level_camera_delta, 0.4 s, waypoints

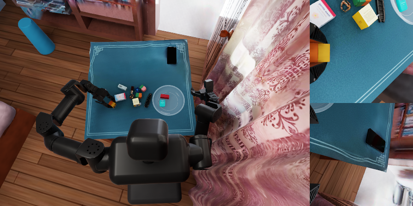R 292 1139 511, -24 60 76, 95 0 30, 94. L -304 1181 387, 51 82 -27, -47 0 -88, 31. Camera 1259, 0 95 32, 100 1 0

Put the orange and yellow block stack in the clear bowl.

L662492499501480501469
